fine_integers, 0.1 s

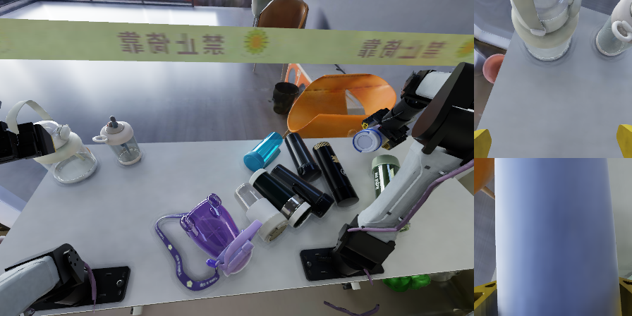R 366 -575 88, 26 -15 -95, -89 -42 -18, 73. L 187 382 240, 48 20 -85, 35 -93 -1, 93. Camera -95 -5 542, 64 -10 -76, -10 -99 5
36625,-57512,8799,-25934,16792,-4777,7315,18736,38214,24029,-28754,-5209,-8020,9334

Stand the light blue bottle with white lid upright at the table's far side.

37561,-57627,10571,-22710,18400,-4624,3188,18522,37848,23565,-29082,-5306,-7617,9362
